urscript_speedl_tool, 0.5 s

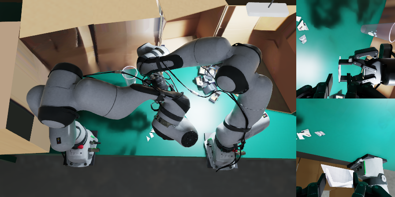R 126 1119 478, 41 66 -63, 85 -3 52, 54. L 123 1055 415, -13 77 63, -41 -62 67, 30. Camera 1284, 1 91 42, 100 -1 0

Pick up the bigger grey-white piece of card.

speedl(in_tool([-0.001, 0.002, 0.000, 0.01, 0.01, 0.00]), a=5) # right
rq_move(214) # right
speedl(in_tool([0.001, 0.001, 0.067, 0.00, 0.00, 0.00]), a=5) # left
rq_move(169) # left
